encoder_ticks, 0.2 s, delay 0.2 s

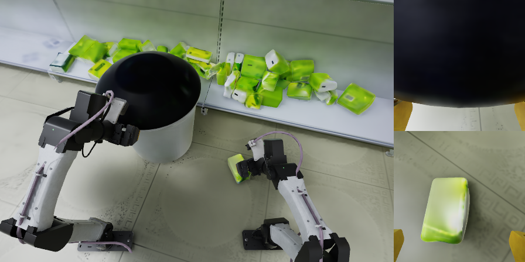R joints 5 57 41 -38 -9 -12, 265 -257 140, 56 22 -80, 35 -94 -1, 94. L joints -20 77 104 -79 0 1, 281 208 355, 58 -21 -79, -34 -94 -1, 88. Camera -160 -41 981, 57 0 -82, -1 -100 -1
2109,2697,2513,1614,1946,1913,94,1823,2923,3228,1148,2052,2054,88

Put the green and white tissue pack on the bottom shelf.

2175,2721,2495,1638,2001,1975,94,1816,2784,3163,1161,2047,2042,88
